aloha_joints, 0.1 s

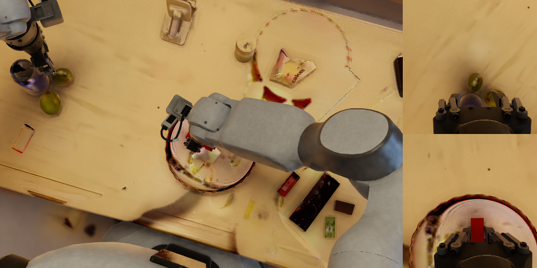R joints 4 91 -103 66 79 -34 -2, 358 76 36, 3 15 -99, 99 -17 0, 25. L joints -31 -40 127 -76 -73 21 19, 402 447 142, 0 0 -100, -78 -63 0, 60. Camera 158 -9 1266, 17 6 -98, 32 -95 0
[-0.549, -0.704, 2.217, -1.329, -1.272, 0.364, 0.328, 0.66, 0.071, 1.591, -1.793, 1.144, 1.383, -0.601, -0.041, 0.27]

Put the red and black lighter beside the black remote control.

[-0.549, -0.704, 2.217, -1.329, -1.272, 0.364, 0.328, 0.67, 0.080, 1.583, -1.789, 1.162, 1.386, -0.606, -0.035, 0.00]
